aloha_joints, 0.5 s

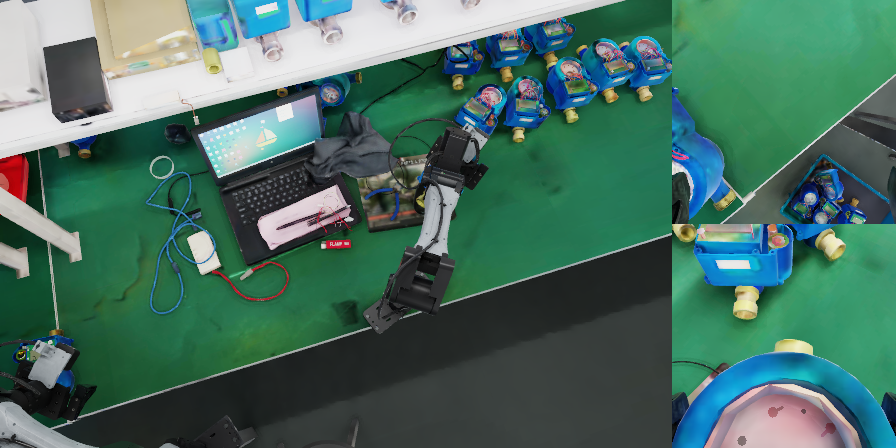R joints -55 74 53 -24 15 15, 175 -634 173, 19 -71 -68, -97 -25 -1, 94. L joints 28 92 96 -93 21 87, 269 386 221, 17 -31 -94, -86 -52 1, 98. Camera -89 -34 1274, 27 -20 -94, -60 -80 0
[0.491, 1.606, 1.672, -1.626, 0.362, 1.514, 1.00, -0.957, 1.284, 0.933, -0.422, 0.261, 0.254, 0.96]

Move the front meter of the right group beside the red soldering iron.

[0.480, 1.600, 1.652, -1.615, 0.349, 1.513, 1.00, -0.490, 0.852, 0.813, -0.575, 0.284, 0.221, 0.55]
